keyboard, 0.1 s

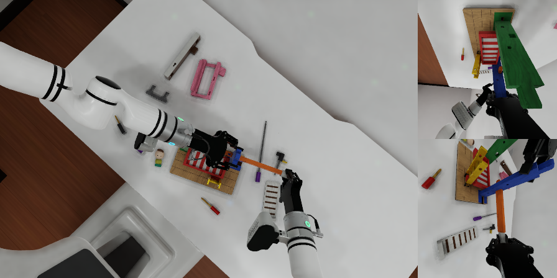R 213 751 -4, 9 71 70, 24 -70 67, 19. L 63 668 42, 78 56 -28, 33 0 94, 38. Camera 843, 0 99 13, 100 0 0

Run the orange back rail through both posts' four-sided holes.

R> a3 w1 x19 L> x2
